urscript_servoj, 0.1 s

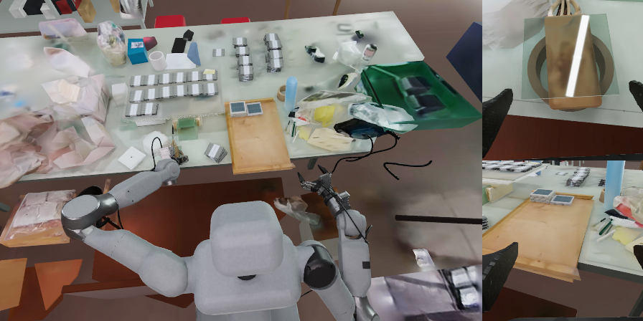R joints -100 62 72 134 41 -31 -26, 421 -317 183, 92 29 -25, 30 -95 1, 100. L joints -41 -33 94 -104 -129 9 -47, 605 308 43, 61 10 -79, 16 -99 0, 97. Camera -122 16 1236, 50 -3 -86, -8 -100 -1
servoj([-1.7398, 1.0779, 1.2598, 2.3332, 0.7138, -0.5325, -0.4610]) # right
rq_move(0) # right
servoj([-0.7240, -0.5763, 1.6353, -1.8096, -2.2591, 0.1590, -0.8173]) # left
rq_move(8) # left

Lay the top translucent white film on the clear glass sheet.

servoj([-0.7233, -0.5751, 1.6353, -1.8105, -2.2574, 0.1591, -0.8166]) # left
rq_move(1) # left
